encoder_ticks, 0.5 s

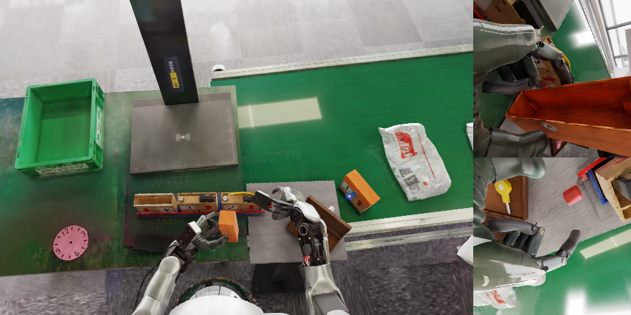R joints -24 -1 6 -89 46 42 23, 451 -172 106, -9 42 -90, 99 -2 -11, 71, tips 23 100 125, 22 183 122, 2 108 56, -15 114 66, -36 110 60. L joints -9 -6 -24 -84 -1 -16 -10, 345 5 208, -10 -99 8, -99 10 -5, 46, tips 21 -107 127, 23 -164 128, 2 -109 60, -15 -115 69, -37 -114 64. Camera 73 -34 1300, 43 -1 -90, -3 -100 -1
1774,2034,2119,1033,2571,2528,2313,71,23,100,125,22,183,122,2,108,56,-15,114,66,-36,110,60,1949,1981,1772,1093,2039,1865,1931,46,21,-107,127,23,-164,128,2,-109,60,-15,-115,69,-37,-114,64

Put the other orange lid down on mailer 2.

1774,2034,2119,1033,2571,2528,2313,73,23,101,125,22,183,122,2,108,56,-15,114,66,-36,110,60,1941,1971,1789,1151,2180,1930,1851,0,21,-107,127,23,-164,128,2,-109,60,-15,-115,69,-37,-114,64
